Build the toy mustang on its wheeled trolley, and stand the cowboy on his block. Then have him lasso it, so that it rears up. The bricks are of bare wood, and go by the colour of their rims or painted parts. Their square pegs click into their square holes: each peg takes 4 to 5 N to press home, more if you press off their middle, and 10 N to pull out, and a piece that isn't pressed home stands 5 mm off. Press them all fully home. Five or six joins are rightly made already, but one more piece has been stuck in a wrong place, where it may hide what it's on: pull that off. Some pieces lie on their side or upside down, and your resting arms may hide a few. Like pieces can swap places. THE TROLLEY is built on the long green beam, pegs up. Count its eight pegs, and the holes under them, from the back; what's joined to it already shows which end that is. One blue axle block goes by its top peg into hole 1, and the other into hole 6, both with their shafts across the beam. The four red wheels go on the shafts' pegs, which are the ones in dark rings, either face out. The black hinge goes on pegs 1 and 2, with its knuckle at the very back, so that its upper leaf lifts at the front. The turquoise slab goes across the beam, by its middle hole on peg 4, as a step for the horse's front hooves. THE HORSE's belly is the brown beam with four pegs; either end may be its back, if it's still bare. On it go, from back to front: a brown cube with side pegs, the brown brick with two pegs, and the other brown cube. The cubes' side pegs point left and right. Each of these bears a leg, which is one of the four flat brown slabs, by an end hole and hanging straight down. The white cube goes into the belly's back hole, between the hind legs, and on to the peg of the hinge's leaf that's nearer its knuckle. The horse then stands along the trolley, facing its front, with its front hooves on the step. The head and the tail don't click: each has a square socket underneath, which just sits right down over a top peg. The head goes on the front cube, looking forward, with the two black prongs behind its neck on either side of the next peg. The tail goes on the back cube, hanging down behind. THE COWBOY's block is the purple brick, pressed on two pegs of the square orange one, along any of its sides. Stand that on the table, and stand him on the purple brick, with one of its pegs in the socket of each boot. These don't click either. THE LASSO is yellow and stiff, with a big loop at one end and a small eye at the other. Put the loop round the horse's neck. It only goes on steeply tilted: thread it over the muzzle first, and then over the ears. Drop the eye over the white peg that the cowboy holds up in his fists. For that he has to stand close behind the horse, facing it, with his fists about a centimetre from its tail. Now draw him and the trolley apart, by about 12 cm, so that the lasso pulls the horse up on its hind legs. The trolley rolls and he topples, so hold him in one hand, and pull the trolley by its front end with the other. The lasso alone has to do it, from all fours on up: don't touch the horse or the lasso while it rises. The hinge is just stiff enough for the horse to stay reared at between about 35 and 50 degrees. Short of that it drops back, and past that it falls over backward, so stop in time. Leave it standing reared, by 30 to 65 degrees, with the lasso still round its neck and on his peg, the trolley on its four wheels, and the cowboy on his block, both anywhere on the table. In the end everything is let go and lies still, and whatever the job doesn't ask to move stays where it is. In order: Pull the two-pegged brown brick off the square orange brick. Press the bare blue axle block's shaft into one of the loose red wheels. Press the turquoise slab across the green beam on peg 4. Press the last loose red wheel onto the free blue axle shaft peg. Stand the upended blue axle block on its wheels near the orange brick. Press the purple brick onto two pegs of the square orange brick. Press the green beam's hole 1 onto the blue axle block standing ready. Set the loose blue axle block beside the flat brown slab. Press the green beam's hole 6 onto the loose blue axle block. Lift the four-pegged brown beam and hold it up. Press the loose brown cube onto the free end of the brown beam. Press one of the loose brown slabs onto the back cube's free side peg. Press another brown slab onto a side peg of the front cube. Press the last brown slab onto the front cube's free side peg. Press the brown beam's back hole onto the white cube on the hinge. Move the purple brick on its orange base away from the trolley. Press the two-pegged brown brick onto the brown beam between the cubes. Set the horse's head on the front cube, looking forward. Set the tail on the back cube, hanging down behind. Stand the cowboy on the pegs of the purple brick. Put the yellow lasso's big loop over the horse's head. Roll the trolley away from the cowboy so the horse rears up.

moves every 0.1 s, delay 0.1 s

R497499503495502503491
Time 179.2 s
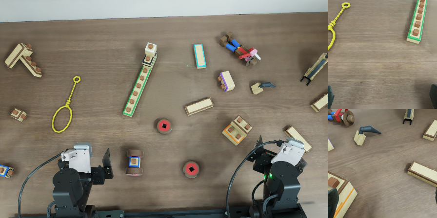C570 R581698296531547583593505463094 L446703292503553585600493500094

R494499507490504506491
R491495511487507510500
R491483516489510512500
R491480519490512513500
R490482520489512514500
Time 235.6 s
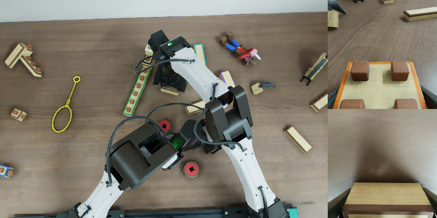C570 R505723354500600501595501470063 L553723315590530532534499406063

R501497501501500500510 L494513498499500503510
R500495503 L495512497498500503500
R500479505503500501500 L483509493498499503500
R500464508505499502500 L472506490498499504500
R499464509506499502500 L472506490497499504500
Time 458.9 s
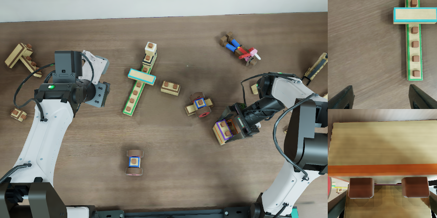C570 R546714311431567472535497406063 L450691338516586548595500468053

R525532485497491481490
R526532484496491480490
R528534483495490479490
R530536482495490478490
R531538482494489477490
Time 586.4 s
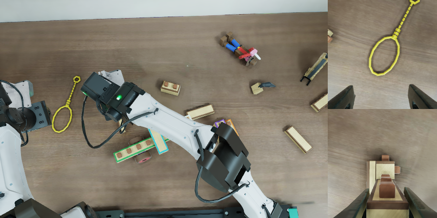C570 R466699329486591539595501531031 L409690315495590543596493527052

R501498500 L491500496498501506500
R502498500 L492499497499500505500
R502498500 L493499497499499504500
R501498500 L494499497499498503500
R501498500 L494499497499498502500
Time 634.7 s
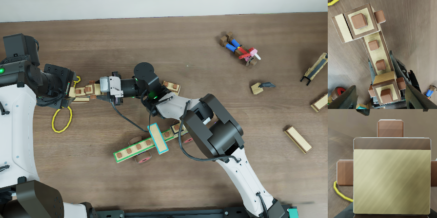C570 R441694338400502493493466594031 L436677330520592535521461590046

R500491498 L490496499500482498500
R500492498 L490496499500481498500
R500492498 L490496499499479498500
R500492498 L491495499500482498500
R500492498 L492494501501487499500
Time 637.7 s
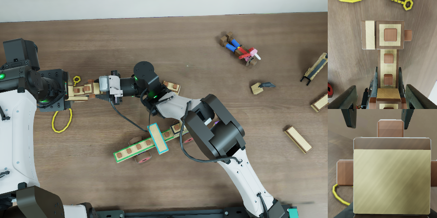C570 R441691337400501493493464593031 L433678328513593534492466594046

L498495504
L498496504
L499496504
L499496503
L499496503
L499496503
L499496503
L499496503
L499496503
L499497503
L499497502
L499497502
L499497502
L499497502
L499497502
L499498502
L499498502
hold
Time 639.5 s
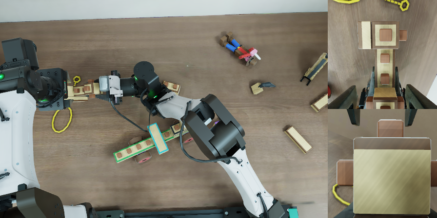C570 R441691337400501493493464593031 L433677329513592536492465593046

hold
L501507505
R500500500 L502513508
L503520507
L504523500496500498500
L505527497494501498500
L506528498493501498500
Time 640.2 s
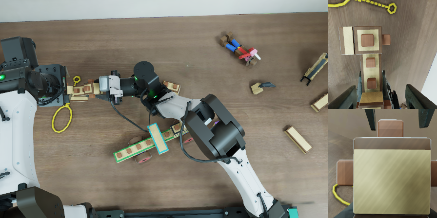C570 R441691337400501493493464593031 L431677333511590542491459591046

L506528499494501498500
L507529499493501498500
L508531498492501498500
L508531498492502498500
L508530498493502498500
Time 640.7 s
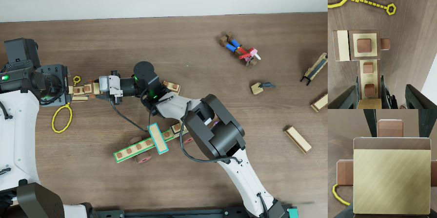C570 R441691337400501493493464593031 L431679334511590543491458590046

L507527496493502498500
L508524495493502498500
L507523495493502498500
L507523495493502498500
L507523495493502498500
L507523495493502498500
L508523494493502498500
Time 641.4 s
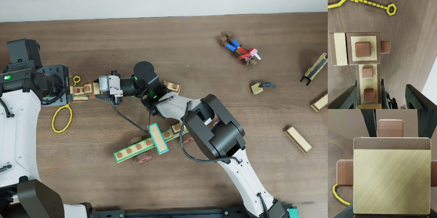C570 R441691337400501493493464593031 L432681335511590543491458590046

L506518495494501498500
L504509497497501499500
L503505498
L503505498
L503505498
L503504498
L503504498
L502503499
L502503499
L502503499
L502503499
L502503499
L502503499
L501503499
L501503499
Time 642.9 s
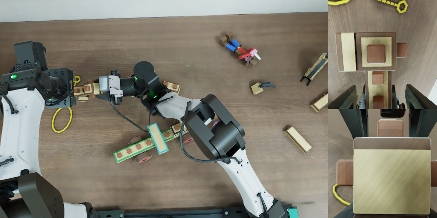C570 R441691337400501493493464593031 L433686334512592538492462592046

L501503499
L501502499
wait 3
L501507502
L502511503
L503513504
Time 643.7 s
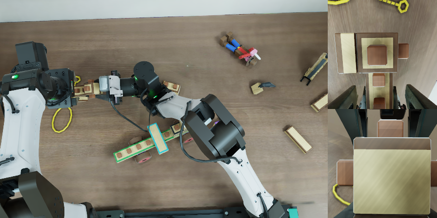C570 R441691337400501493493464593031 L433687334513592538492463592046

L503511503
L501507502
L501506502
L501506502
L501508503
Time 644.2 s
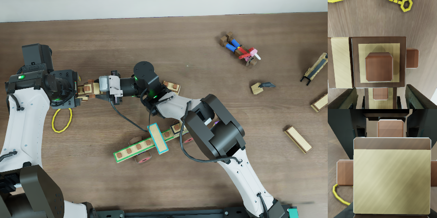C570 R441691337400501493493464593031 L435691336513592538492463593046

L501509503
L500506502
L500503500
hold
hold
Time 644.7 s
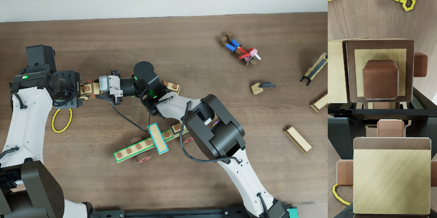C570 R441691337400501493493464593031 L435693336514592537492464593046

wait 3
L499500501500500500460
L499500500499500500460
L499500500499500500470
L499500500499500500470
L499500500499500500470
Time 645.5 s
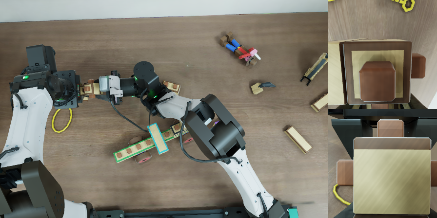C570 R441691337400501493493465593031 L435694336513592537492463593031

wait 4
R500499501500501500516
R500499501501501500516 L499499501
R500499500501500500514 L499498501
L499494504503500500490
L499492504504500500490
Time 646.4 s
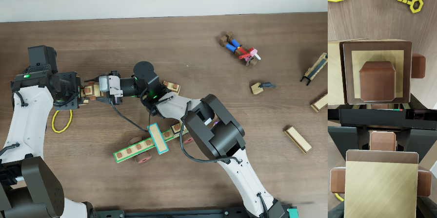C570 R441691337400501493493465593046 L435696335513593534491467594031

L499491504504500500490
L500492504504500500490
L500492504504500500490
R515499502 L500492504504500500490
R530499503 L500491504504500500490
R531499502 L500492504504500500490
R538494506 L500492503503500500490
R542492505 L500492503503500500490
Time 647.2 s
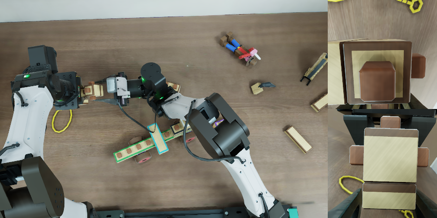C570 R448693337400502493493465594046 L435696335513593534491467594031

R543493502500499501500 L500492504503500500490
R532495502496500499500 L500492503503500500490
R521498502492501498500 L500492503503500500490
R514499503489501497500 L500492504503500500490
R513501503487502496500 L500492503503500500490
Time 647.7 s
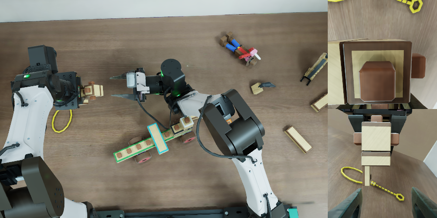C570 R460692340400503496495468594046 L435696335513593534491467594031

R510498508483504496500 L500492504503500500490
R508495515480507496500 L500492503503500500490
R507494519478509496500 L500492504503500500490
R506493521478511496500 L500492503503500500490
R506490524478512497500 L500492504503500500490
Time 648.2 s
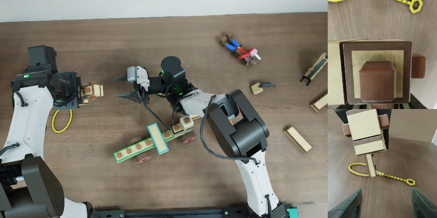C570 R462696342401511499498493600046 L435696335513593534491467594031

R506486525479513497500 L500492504503500500490
R507485525479514497500 L500492504503500500490
R508485525480514498500 L500492504503500500490
R508486525480515498500 L500492504503500500490
R509488524480515497500 L500492503503500500490
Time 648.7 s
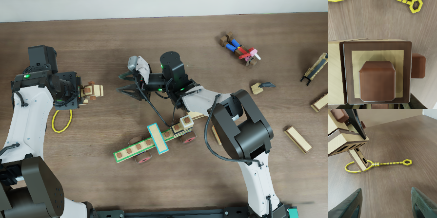C570 R464699347403522508513523597046 L435696335513593534491467594031

R510488523480515497500 L500492503503500500490
R510486522481516498500 L500493503503500500490
R511486522481516498500 L499493503503500500490
R512487521481516498500 L499493503503500500490
R513487521482517498500 L499493503503500500490
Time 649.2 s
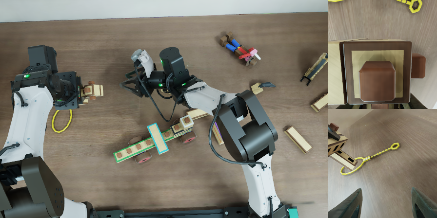C570 R468702350407535515531548582046 L435695336513593534491467594031

R514487520482517498500 L499493503503500501490
R514486519482518498500 L499493503
R514486518482518498500 L499493502
R515486517483518498500 L500493502
R516486517483518498500 L500493502
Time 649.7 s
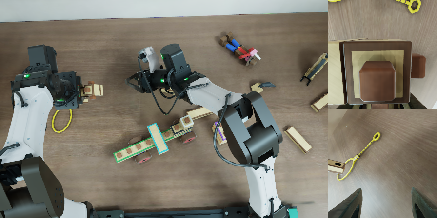C570 R473704352415548520550565558046 L435695336513593535491466594031

R517486516484519498500 L500493502
R518486516484520498500 L500493502
R518486514485520497500 L500493502
R519486513485520497500 L500493502
R520486512486521497500 L500494501
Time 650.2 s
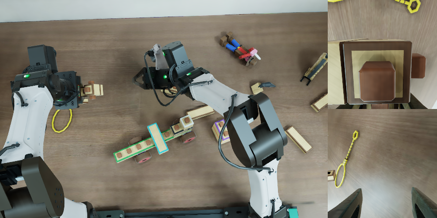C570 R479707353424562521565571527046 L435695336513593535491466594031

R521485512486521497500 L500495501
R522485511486522497500 L500498500
R522485511487522497500
R523485509487522496500
R523486508487522495500
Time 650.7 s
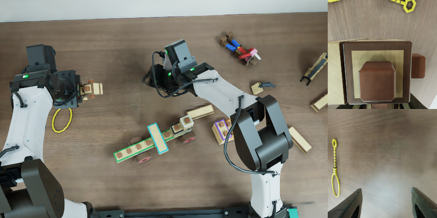C570 R487708351436574521575566494046 L435694336513592537491464593031

R524485507488523495500
R525484506489523495500
R526484505490524495500
R526483504490524494500
R527483502490524493500
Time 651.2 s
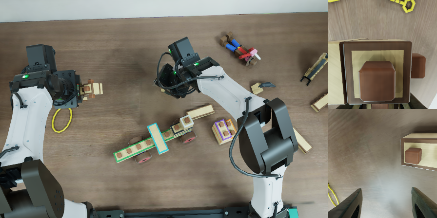C570 R497708347450585516577552462046 L435694336513592537491464593031

R528483502491524493500
R529483501492525492500
R530483500492525492500
R530482499493525491500
R531481498494525491500
